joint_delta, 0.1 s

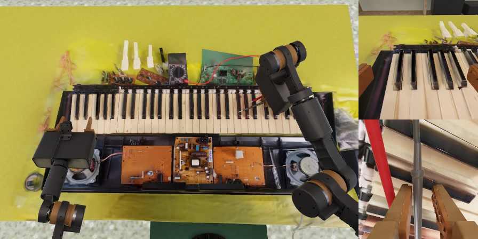R joints 148 -125 91 44 -19 -106 -88, 523 -159 74, 0 0 -100, -92 -38 0, 14. L joints -56 -91 108 -137 29 36 -18, 427 423 144, 94 -1 -35, -1 -100 0, 72. Camera 122 111 935, 37 1 -93, 1 -100 -1

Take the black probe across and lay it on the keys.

R501499497497498500502486
